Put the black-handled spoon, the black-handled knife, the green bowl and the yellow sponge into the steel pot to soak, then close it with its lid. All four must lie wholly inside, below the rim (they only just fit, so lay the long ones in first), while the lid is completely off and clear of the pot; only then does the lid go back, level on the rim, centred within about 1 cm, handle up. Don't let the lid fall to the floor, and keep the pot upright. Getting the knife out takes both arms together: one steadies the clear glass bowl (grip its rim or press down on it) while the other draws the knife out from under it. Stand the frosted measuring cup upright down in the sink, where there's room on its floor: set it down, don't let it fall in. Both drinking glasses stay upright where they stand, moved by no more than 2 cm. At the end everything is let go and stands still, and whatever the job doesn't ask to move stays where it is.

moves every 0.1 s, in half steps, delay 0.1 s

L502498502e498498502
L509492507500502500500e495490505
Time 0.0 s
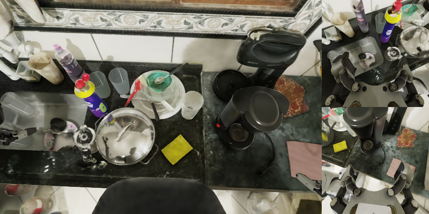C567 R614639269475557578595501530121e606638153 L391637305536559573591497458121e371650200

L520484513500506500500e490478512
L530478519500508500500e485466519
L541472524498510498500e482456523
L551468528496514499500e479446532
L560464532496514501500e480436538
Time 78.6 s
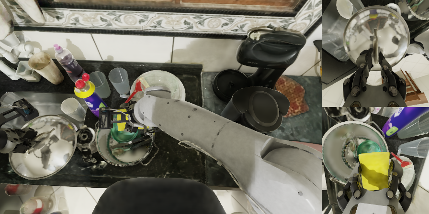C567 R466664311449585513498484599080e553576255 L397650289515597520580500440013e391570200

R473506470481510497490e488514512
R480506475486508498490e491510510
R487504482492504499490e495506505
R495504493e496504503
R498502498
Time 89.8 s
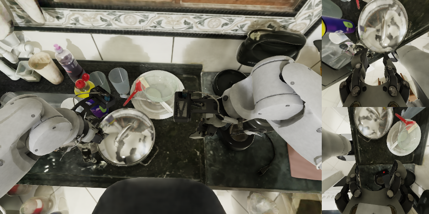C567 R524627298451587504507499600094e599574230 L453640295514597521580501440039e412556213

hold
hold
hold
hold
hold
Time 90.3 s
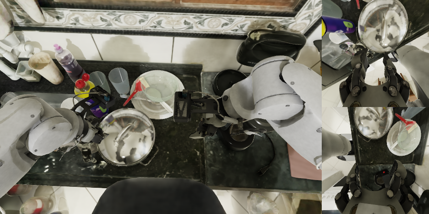C567 R524627298451587504507499600094e599574230 L453640295514597521580501440039e412556213

hold
hold
hold
hold
hold
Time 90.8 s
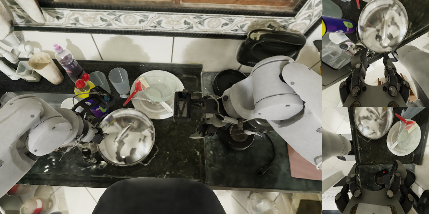C567 R524627298451587504507499600094e599574230 L453640295514597521580501440039e412556213

done
